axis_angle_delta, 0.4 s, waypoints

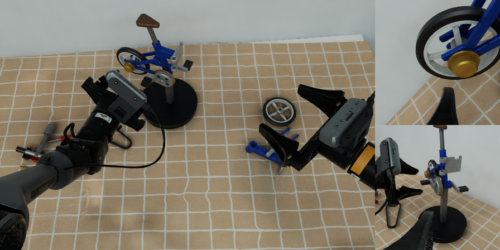R 307 -177 249, 78 61 -15, 62 -78 3, 99. L 485 99 119, 87 -32 -36, -48 -67 -56, 59. Camera 12 26 776, 48 -6 -88, -13 -99 0

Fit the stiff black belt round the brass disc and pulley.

right position: 0.0 0.0 0.0; gripper: 10.0
left position: -2.0 1.6 -1.7; rotation: -0.56 0.71 0.43 41.3; gripper: 5.9
